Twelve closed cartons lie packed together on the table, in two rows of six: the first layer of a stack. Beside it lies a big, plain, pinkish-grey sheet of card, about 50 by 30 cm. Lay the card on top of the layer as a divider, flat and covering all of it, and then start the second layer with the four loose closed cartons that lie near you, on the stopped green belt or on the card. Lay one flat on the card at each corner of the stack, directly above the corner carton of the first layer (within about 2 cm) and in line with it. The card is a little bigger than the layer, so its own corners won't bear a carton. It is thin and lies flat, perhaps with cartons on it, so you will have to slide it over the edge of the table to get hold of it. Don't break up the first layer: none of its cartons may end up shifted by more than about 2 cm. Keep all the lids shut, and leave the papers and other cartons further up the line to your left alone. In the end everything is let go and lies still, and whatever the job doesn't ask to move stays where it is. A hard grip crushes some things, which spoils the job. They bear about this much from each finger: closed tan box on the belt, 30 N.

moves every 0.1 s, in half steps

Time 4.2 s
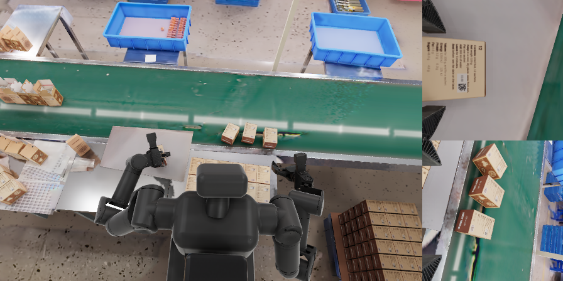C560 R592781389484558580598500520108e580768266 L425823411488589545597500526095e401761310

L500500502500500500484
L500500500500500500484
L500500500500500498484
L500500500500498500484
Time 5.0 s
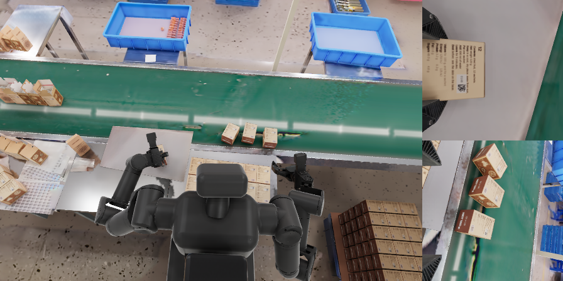C560 R592781389484558580598500520108e580768266 L425822411487588545596500526070e401761310

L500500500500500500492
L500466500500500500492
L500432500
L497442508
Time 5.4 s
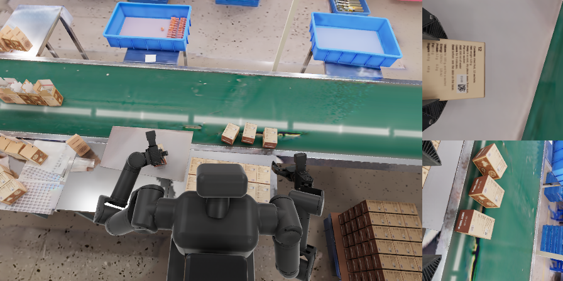C560 R592781389484558580598500520108e580768266 L425816411488589544596500526070e400760310

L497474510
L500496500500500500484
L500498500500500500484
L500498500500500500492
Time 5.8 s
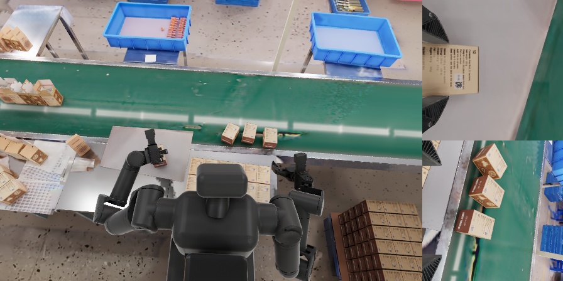C560 R592781389484558580598500520108e580768266 L425814411487588545596500527073e400760311

L500498500500500500492
L500498500500500500524
L500500500500500500525
L500500500500500500522
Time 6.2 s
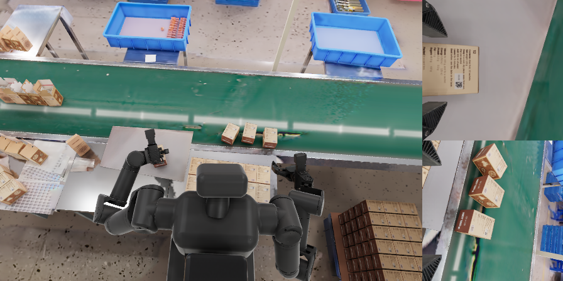C560 R592781389484558580598500520108e580768266 L425814411488588545596500527090e400760311

L500500500500500500509
hold
hold
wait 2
L500528502
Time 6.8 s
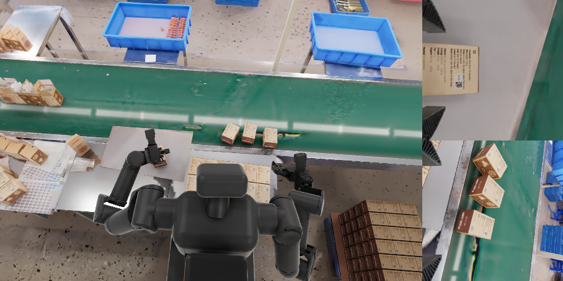C560 R592781389484558580598500520108e580768266 L425814411488588545596500527096e400760311

L498550504
L500558498
L502534496
L502514496498500500492
